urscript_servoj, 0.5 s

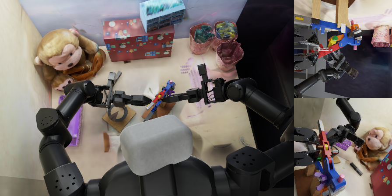R joints -49 -64 68 -100 -101 37 27, 392 -88 203, 10 91 -41, 45 -41 -79, 13. L joints -57 29 -76 -52 99 65 -59, 391 -17 200, -19 -98 -1, 2 -1 100, 17. Camera 6 15 1266, 35 -2 -93, -10 -99 -2
servoj([-0.8500, -1.1127, 1.1910, -1.7526, -1.7608, 0.6530, 0.4778]) # right
rq_move(218) # right
servoj([-0.9995, 0.5026, -1.3215, -0.9073, 1.7357, 1.1294, -1.0339]) # left
rq_move(209) # left

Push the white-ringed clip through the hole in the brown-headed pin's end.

servoj([-0.8500, -1.1127, 1.1921, -1.7525, -1.7601, 0.6535, 0.4778]) # right
rq_move(255) # right
servoj([-0.9891, 0.5072, -1.3157, -0.9162, 1.7494, 1.1183, -1.0147]) # left
rq_move(255) # left
